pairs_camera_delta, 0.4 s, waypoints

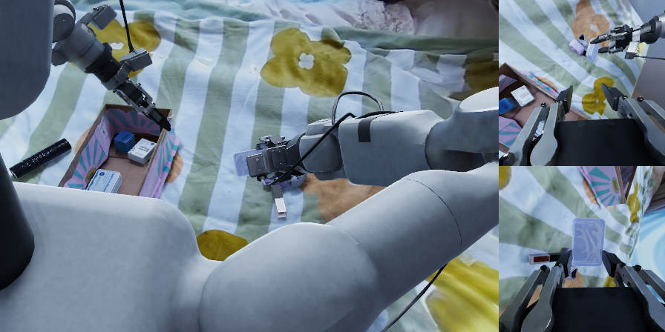R 25 -12 1157, -33 2 94, -23 -97 -6, 53. L -177 -85 1076, 57 62 54, 47 30 -83, 54. Camera 1006, 1 -66 -75

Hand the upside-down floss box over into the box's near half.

R: position x=-82 y=-11 z=-7 rotation rx=+17.6 ry=-14.1 rz=-7.6 grip=-13 | L: position x=+0 y=+0 z=+0 grip=-1
